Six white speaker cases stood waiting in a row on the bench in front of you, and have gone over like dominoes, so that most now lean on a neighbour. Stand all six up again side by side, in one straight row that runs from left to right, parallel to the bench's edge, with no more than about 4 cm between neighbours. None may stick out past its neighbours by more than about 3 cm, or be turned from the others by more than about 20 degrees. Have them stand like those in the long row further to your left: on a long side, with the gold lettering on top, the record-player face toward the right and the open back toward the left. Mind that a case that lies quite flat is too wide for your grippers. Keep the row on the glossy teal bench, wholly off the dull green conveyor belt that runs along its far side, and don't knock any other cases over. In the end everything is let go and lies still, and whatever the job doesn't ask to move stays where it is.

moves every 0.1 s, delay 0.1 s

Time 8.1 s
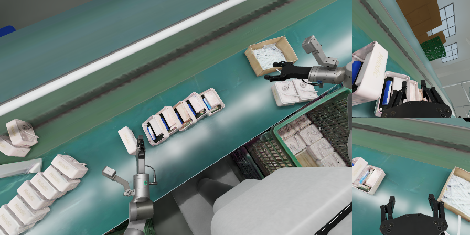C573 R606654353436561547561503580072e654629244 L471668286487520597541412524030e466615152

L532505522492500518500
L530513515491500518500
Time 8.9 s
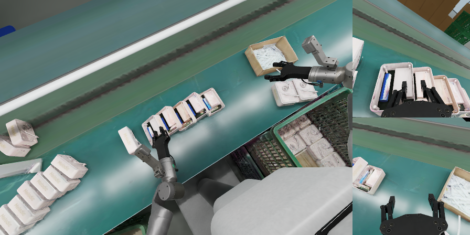C573 R606654353436561547561503580072e654629244 L485677293476532592571442539030e472629162

hold
L502507503
L505513505500502500500
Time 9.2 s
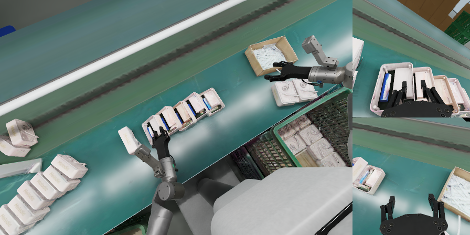C573 R606654353436561547561503580072e654629244 L485678293475532591571442540030e472629163

L507513506500502500493
L505511506500500500493
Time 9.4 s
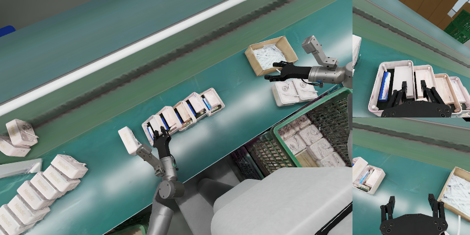C573 R606654353436561547561503580072e654629244 L486680294477532592572442538029e473630164

L505506505500500499481
L503503503500500499485
